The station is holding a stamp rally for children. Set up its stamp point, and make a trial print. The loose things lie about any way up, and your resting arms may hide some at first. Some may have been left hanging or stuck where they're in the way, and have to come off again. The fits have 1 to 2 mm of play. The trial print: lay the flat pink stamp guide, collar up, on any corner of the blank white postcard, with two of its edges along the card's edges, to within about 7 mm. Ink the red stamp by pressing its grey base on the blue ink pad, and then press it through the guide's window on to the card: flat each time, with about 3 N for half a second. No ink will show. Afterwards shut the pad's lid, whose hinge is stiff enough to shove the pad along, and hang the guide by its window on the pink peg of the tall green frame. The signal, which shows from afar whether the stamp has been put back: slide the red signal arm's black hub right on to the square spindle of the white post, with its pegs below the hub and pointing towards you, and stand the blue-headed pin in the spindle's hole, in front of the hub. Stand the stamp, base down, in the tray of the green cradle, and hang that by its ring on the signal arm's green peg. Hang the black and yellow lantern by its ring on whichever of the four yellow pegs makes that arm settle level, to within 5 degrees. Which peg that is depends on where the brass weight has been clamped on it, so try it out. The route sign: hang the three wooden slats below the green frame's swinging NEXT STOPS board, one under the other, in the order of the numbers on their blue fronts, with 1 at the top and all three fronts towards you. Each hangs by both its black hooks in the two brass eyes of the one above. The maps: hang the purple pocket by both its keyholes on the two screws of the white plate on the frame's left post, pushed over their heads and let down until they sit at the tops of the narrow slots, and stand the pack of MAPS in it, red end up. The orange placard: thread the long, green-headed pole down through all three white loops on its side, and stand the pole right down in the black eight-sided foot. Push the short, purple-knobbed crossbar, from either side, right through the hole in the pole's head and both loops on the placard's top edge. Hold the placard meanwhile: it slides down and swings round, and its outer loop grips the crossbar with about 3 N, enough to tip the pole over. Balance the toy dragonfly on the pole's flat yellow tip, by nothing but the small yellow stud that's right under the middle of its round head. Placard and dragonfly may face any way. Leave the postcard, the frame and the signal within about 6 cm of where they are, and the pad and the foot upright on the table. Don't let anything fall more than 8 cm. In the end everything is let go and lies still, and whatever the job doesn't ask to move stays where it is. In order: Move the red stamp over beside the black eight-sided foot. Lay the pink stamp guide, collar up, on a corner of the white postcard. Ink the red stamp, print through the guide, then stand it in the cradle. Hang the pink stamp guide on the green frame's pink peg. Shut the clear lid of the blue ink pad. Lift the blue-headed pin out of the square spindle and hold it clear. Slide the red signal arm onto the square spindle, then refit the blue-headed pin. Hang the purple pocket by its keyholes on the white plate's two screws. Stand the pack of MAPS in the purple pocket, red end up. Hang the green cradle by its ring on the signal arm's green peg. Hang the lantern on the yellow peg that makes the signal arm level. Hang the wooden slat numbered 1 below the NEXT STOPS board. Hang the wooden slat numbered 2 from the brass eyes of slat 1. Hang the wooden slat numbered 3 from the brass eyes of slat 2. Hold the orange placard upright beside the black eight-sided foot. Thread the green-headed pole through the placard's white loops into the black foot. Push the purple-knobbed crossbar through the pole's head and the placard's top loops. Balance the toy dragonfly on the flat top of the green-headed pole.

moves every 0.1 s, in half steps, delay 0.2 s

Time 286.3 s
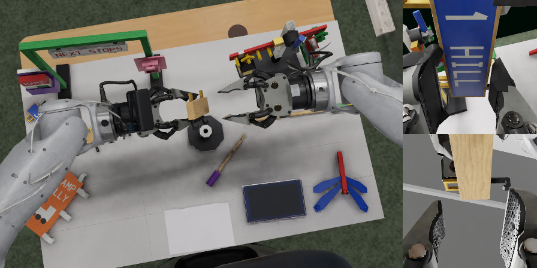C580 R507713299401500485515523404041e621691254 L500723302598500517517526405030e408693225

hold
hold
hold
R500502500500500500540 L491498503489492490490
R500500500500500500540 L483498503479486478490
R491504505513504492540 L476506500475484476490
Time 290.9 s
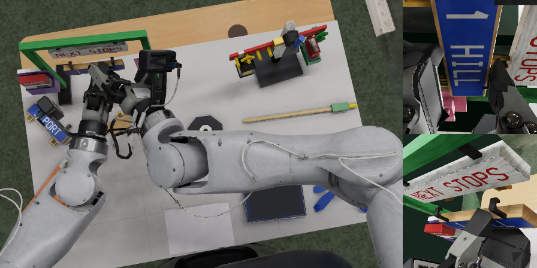C580 R457734328448522582568568525115e565694270 L449748329516505599499400506029e408707205

hold
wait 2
L501502504
L500502510498500500490
L500500512
L498498512
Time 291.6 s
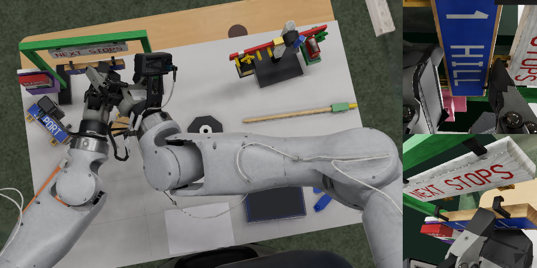C580 R456734328448521583569567527115e563694269 L450748330516505599499400505029e408707206

L499500508
L497500504
hold
hold
hold
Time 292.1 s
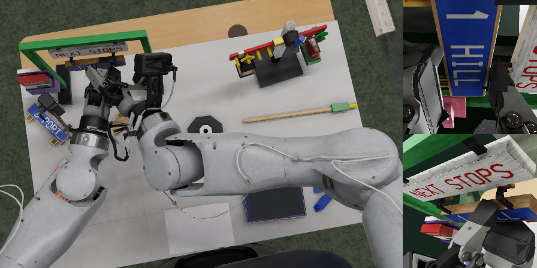C580 R456734328448521583569567527115e563694269 L450748332516506599499400506029e409707207

L496502501
L495502503498502498490
L497502508
L494500511
L496500512
L500500510
L501500506
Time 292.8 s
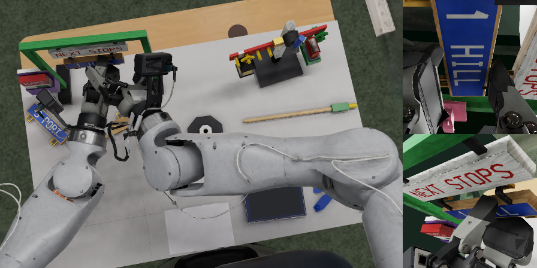C580 R456734328448521583569567527115e563694269 L449748333517507598498400507029e409707208

hold
hold
hold
L500504500
L498506500
L500506500
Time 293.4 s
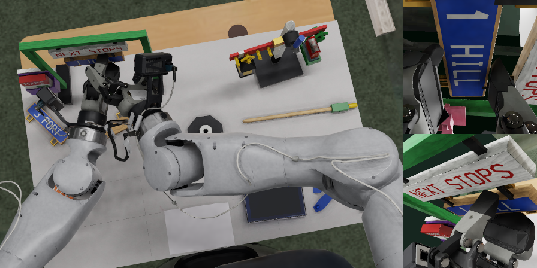C580 R456734328448521583569567527115e563694269 L449748334517507598498400507029e410708209

L500508500502500500490
L500504498502500500520
L500504498500500500520
L500502498500500500516
hold
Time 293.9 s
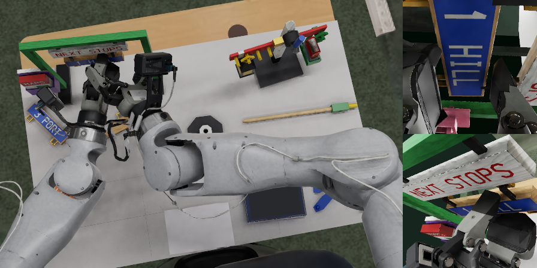C580 R456734328448521583569567527115e563694269 L449749335516506598498400506039e411708209

hold
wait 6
L499500492
L497500483
L493500470
L483500465
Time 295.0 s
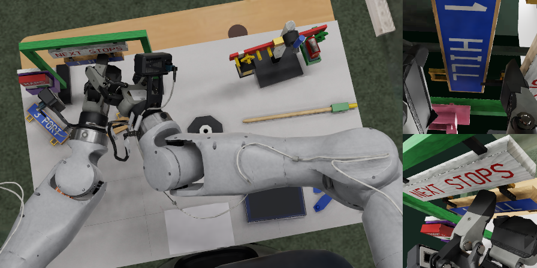C580 R456734328448521583569567527115e563694269 L450749333517506598498400506048e410708208

L488500474
L489500478500500502518
L489498480500500500518
L487502480500500502511
L488502484
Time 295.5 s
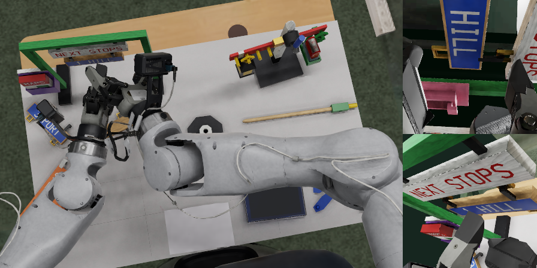C580 R456734328448521583569567527115e563694269 L449749327517505598498400506059e407707204

L488500484
L490500484
L490500486
L490500488
L489500492
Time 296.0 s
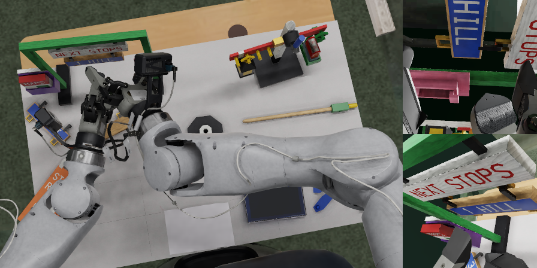C580 R456734328448521583569567527115e563694269 L448749324517505598498400506065e406706201

L490500496
L492500499
L492500499
L492500499
L492500499
L494500501
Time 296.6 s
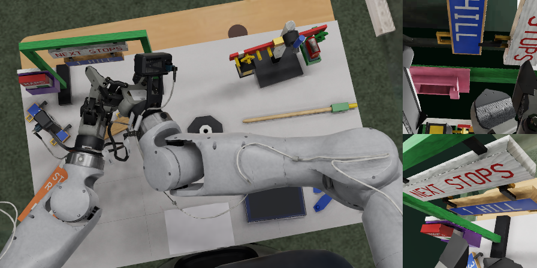C580 R456734328448521583569567527115e563694269 L448749322517505598498400506065e405706200

hold
hold
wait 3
R520478503 L497508495486496498511
R541458507 L495516491472492496511
R540462514 L501504494483494495507
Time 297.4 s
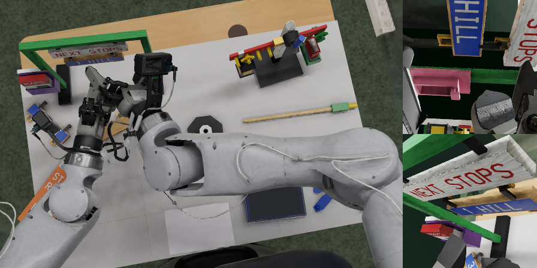C580 R456734328448521583569567527115e563694269 L447749322517506598498400506065e405705200

R542462515 L501504494483494495500
R549454512 L497516491472490496500
R540460514 L499504496482494497500
R542460515 L499504494482494497500
R549456510 L494518489474492496500
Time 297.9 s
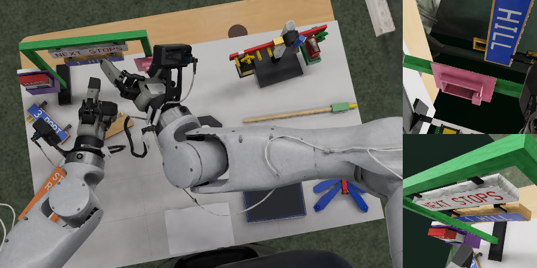C580 R465724329447520583569567528115e575689273 L446754319510529595494405530076e402702199

R539460512 L499506494483494495500
R519482509 L497508493480492497500
R506498503 L496520487470490495500
R504500503 L496520487468490495500e506508503
R504500503 L496520487470490495500e509510506
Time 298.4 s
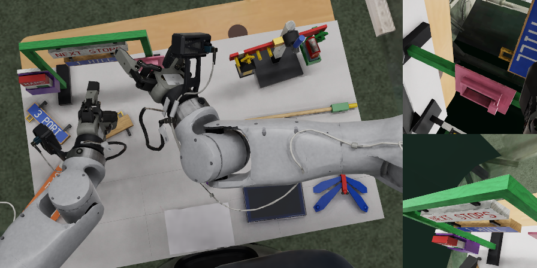C580 R472717330447520583569567528115e583685274 L445759317505547588489412547076e401701200

L504522486469490491500
L508524485469490493500
L504520490471488493500
L504524486469490493500
L504524488469490493500
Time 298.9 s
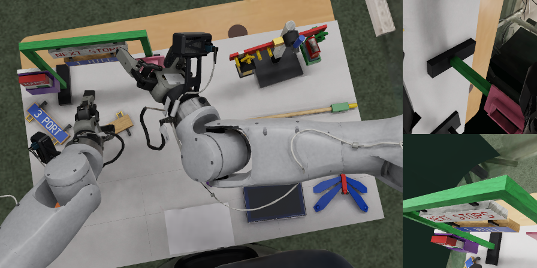C580 R473717331448520583569567527115e583685274 L442767311499574568479433572076e402702203

L504524490469488493500
L506522491467490493500
L506522491469490493500
L505520493469488493500e537516536
L507520491471490493500e535514538
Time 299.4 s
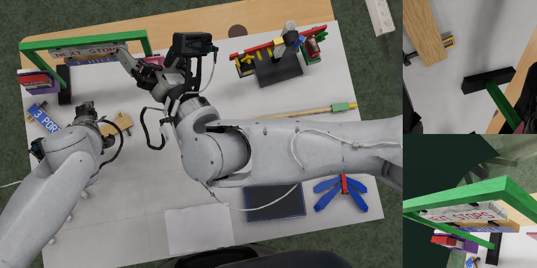C580 R473717331448520583569567527115e583685274 L440775305497591541469460586076e407704210

L510510500483494495500
L508508499484496497500
L509510497481494495500
L511510498481494495500
L510506502488496496500e505484529
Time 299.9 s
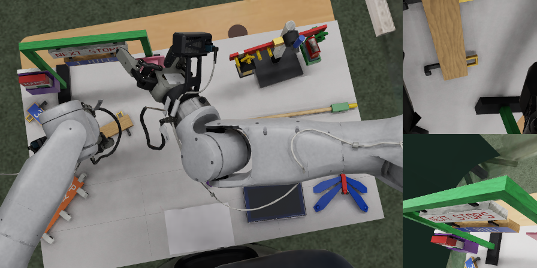C580 R473717331448520583569567527115e583685274 L439779302497598519461481590076e412705217

L512506500486496496500e503478533
L501508496480494499500
L498508498478494499500
L514504500488498496500
L512502504e497484516
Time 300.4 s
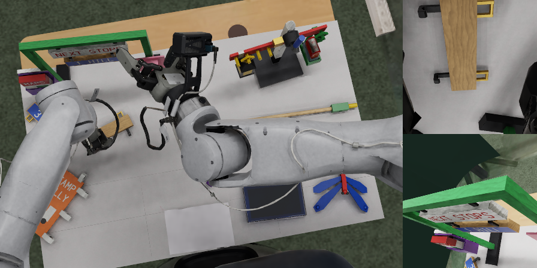C580 R473717331448520583569567527115e583685274 L438781301499600503455497589076e415702225

L512500502e494484511
hold
hold
hold
hold
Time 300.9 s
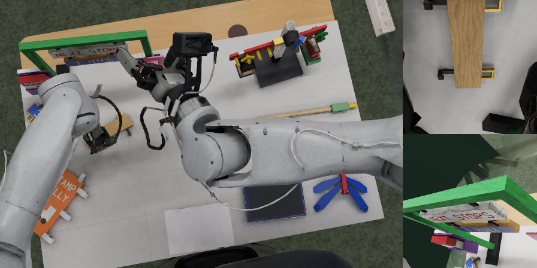C580 R473717331448520583569567527115e583685274 L439782301501600500455501589076e416700228

hold
L513520506500500500478
L523536510500500500478
L531536509498502500486
L521532505
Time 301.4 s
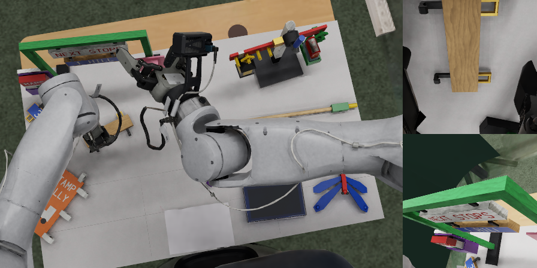C580 R473717331448520583569567527115e583685274 L439783301500600500454500589068e417700228

L512528502e510494514
L506524499e502492511
L502516502
L504514503
L510514502
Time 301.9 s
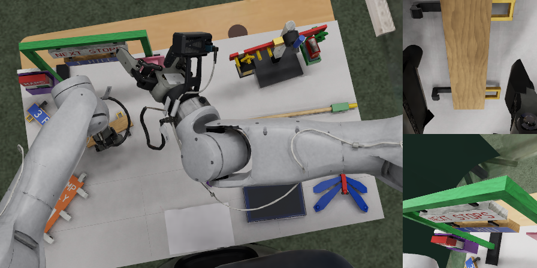C580 R473717331448520583569567527115e583685274 L442791302500600499455501589055e421701232

L510512502
L508512499
L510514500
L508510499
L510504500
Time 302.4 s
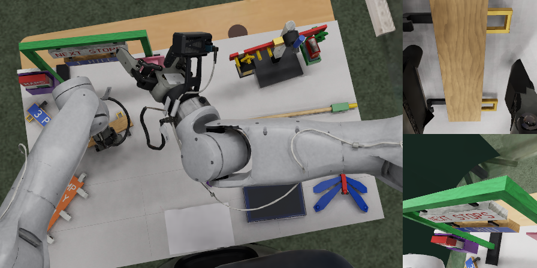C580 R473717331448520583569567527115e583685274 L442794303500600500454500589055e423701232

L510502500
L510502500
L508502499
L508500501
L506500501
L504500501
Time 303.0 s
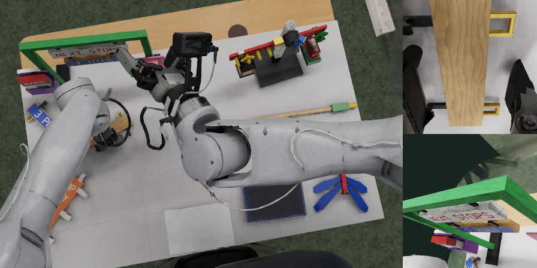C580 R473717331448520583569567527115e583685274 L442795303500600499455501589055e423701233

hold
hold
hold
L500500500500500500460
L498500500500500500460
L498500500500500500469
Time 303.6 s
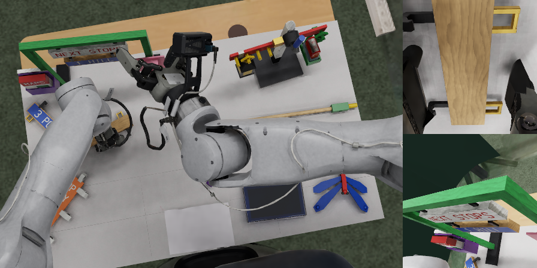C580 R473717331448520583569567527115e583685274 L443795303500600499455501589055e424701233

L492500501500498500482
L492498499500498502481
L494498499500498500481
L496498499
L494500499
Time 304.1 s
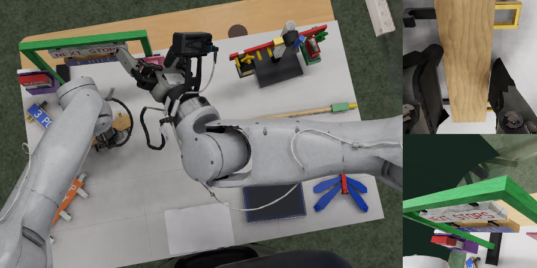C580 R473717331448520583569567527115e583685274 L443795303500600499455501590030e424701233

L492500499
L490500498
L492500501
L494500499
hold
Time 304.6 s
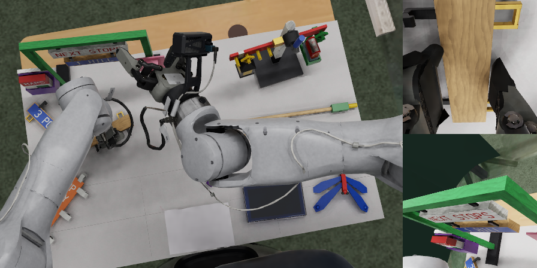C580 R473717331448520583569567527115e583685274 L444795302501600499455501589030e423701233

hold
hold
hold
R519512481500490502460 L500492500
R538522462501480504460 L502484500
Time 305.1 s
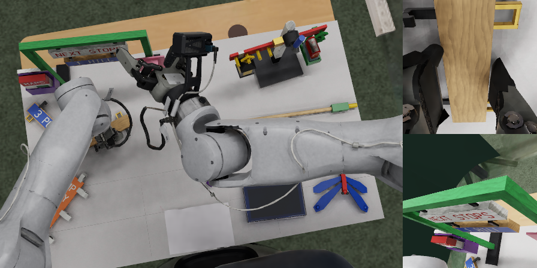C580 R473717331448520583569567527115e584685274 L443795302501600499455501589030e423701232

R551528461500482502464 L502482500
R553528462500484500483 L502474500
R551524457502482502494 L500464502
R553528460500484502500 L499464504
R555528460500486502500 L516464503511504496490
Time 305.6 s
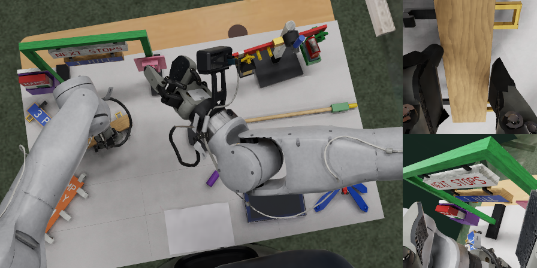C580 R481721321435518573562569538067e597683271 L443790302501600499455502589030e421701231

R553528458500486502500 L533466497519508493490e456488473
R551530459500486500500 L536470491519510493490e458490469
R553528460500486500500 L541466486519510495490
R555528458500486502500 L548460489521510493490
R553528460500488502500 L553460488520510491490
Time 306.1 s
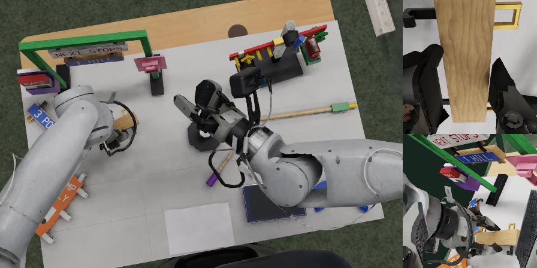C580 R493727310424515563554570547066e612681265 L449781302505599511458492591030e413698226

R551530457500486500500 L551460488517508493490
R552530454500484502500 L553456488517508493490
R553530460498486502500 L552458490517508493490
R553530460498484502500 L550458490519508493490
R553528458500480502500 L554456488519510493490
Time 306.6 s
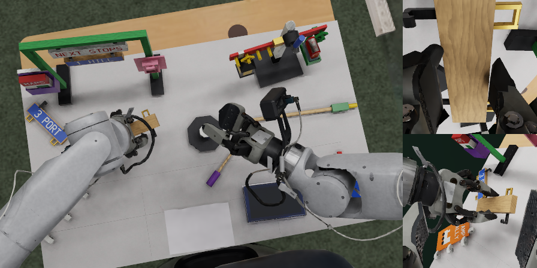C580 R503732299416513552545571555066e623679258 L461772299512596526463480591030e408698220

R550530463500482500500 L551458486517510495490
R531520485500492500500 L551458488517508495490
R512508498 L554456488517508493490
L553460488517508493490e504514486
L551460488519508493490e504516485
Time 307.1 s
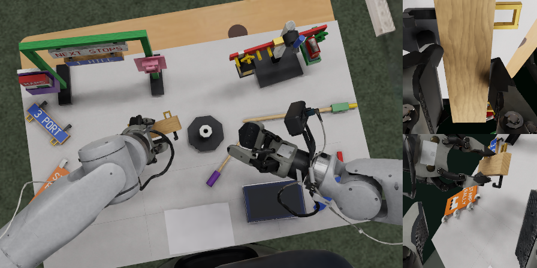C580 R514738290409511539535572560066e630677251 L475760297521588542468466588030e406699216

L551462488517508493490
L546466489515508492490
L536476491511506494490
L528482490509506495490
L523484494511506496490
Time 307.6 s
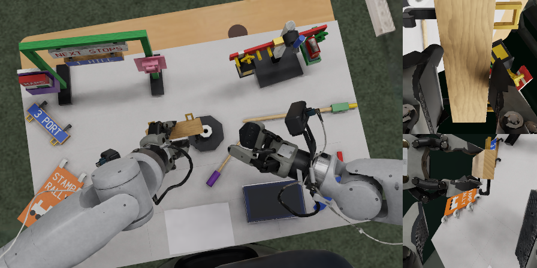C580 R514738290409511539535572560066e630677251 L486750295528580553471454584030e406701214

L521486495509506497490
L515490494506504499490
L513490496507502497490
L515492496507502497490
L511494496506504499490
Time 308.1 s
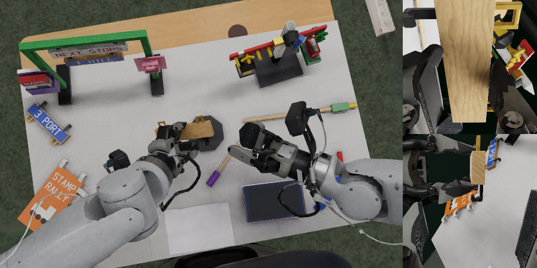C580 R514738290409511539535572560066e630677251 L491746294533574558473448581030e406701213

L513492496504504499490
L509494497504502499490
L506496499
L505500497
hold
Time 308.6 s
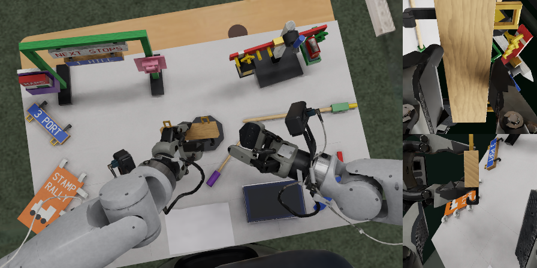C580 R514738290409511539535572560066e630677251 L493744294535571561474445579030e406702212

hold
R483498507502500500460
R469498515502498500460
R472496512502498500473
R474498508502498500492
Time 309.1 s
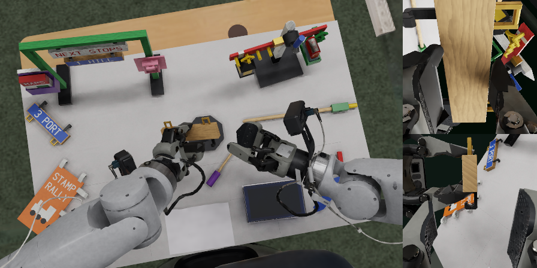C580 R514738290409511540535572560053e630678251 L494744294535571561474445579030e406702212

R474502508
R476500508
R481500507
R483500505
R485502506
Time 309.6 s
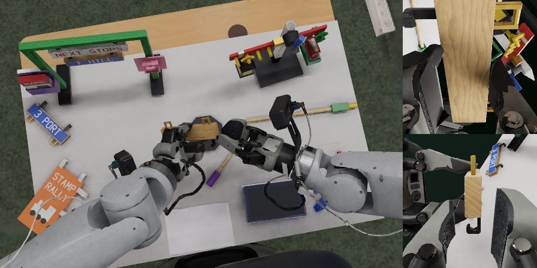C580 R507738293408510539534571561026e625680256 L494745294535571561474445579030e406702212

R487500504
R487500506
R485500506
R489500504
R494500501
